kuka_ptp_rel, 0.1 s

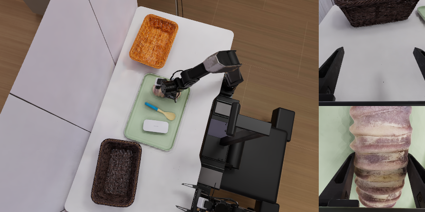R joints 34 110 -71 31 -12 28, 331 -153 30, 36 1 -93, 5 -100 1, 63. L joints -1 1 -1 4 1 3, 127 329 102, 99 -1 -14, -1 -100 -6, 94. Camera 282 225 1260, 5 -23 -97, -96 -29 2

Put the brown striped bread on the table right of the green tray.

R: PTP_REL {A1 -0.26, A2 -0.73, A3 -2.81, A4 3.55, A5 0.10, A6 -0.25}
R: GRIP(49.0)
